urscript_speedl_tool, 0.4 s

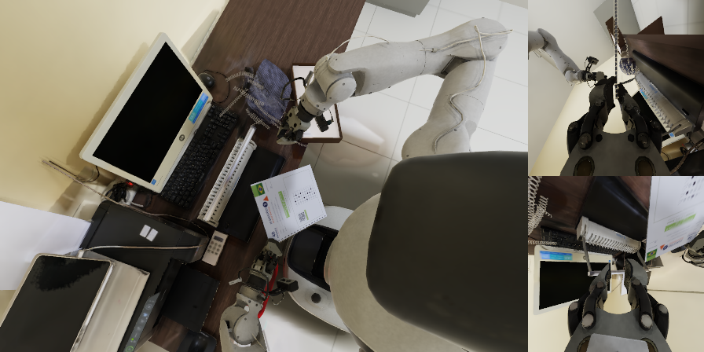R 53 744 309, -49 81 -32, 30 -18 -93, 23. L 26 829 -9, 40 21 89, -54 84 5, 2. Camera 960, 0 97 25, 100 0 0

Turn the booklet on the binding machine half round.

speedl(in_tool([0.061, -0.085, 0.032, 0.56, 0.13, 0.34]), a=5) # right
rq_move(203) # right
speedl(in_tool([0.047, 0.055, 0.045, 0.00, -0.46, -0.35]), a=5) # left
rq_move(255) # left
